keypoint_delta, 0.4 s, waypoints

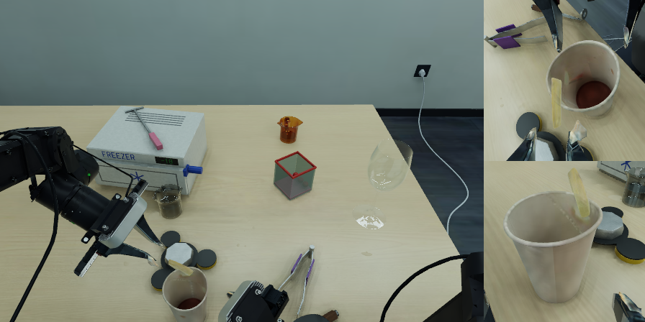R -38 544 244, -79 28 54, 56 0 83, 88. L -147 472 327, 76 62 -18, -46 31 -83, 23. Camera 605, 0 65 76, 100 0 0

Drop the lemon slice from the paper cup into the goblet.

R499500499501500503503500501 L501498498502498502498501494
